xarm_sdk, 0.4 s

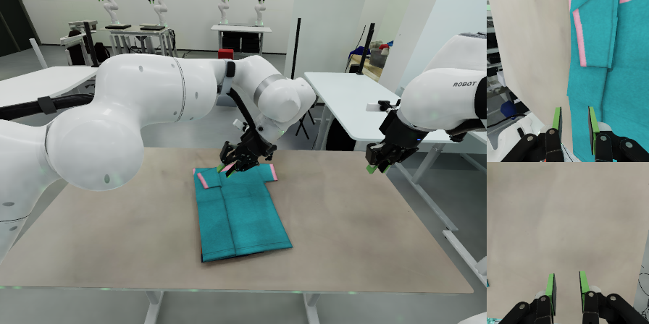R 418 -385 185, 17 4 -98, 16 -99 -1, 34. L 476 46 114, -14 66 -74, 16 -72 -67, 31. Camera -76 6 578, 79 -3 -61, -1 -100 3
right.set_servo_cartesian([417.9, -385.1, 184.6, -179.5, -10.3, 8.9])
right.set_gripper_position(353)
left.set_servo_cartesian([475.7, 45.6, 114.2, -137.6, 0.1, 12.2])
left.set_gripper_position(321)

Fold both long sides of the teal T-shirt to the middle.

right.set_servo_cartesian([417.9, -385.0, 184.5, -179.4, -10.3, 8.9])
right.set_gripper_position(358)
left.set_servo_cartesian([477.9, 31.0, 103.4, -142.2, 0.4, 11.3])
